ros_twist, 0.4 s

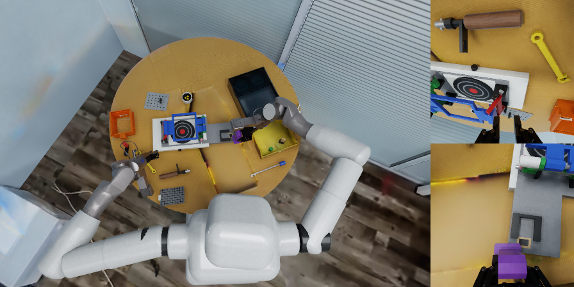R 445 -72 85, -10 49 -86, 98 21 1, 29. L 359 320 136, 51 -15 -84, -6 97 -21, 20. Camera 38 52 1227, 31 -1 -95, -2 -100 0

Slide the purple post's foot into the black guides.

right_twist: {linear: {x: 0.043, y: 0.004, z: -0.027}, angular: {x: -0.01, y: 0.01, z: -0.19}}
right_gripper: {position: 0.000}
left_twist: {linear: {x: 0.000, y: 0.000, z: 0.000}, angular: {x: 0.00, y: 0.00, z: 0.00}}
left_gripper: {position: 0.021}
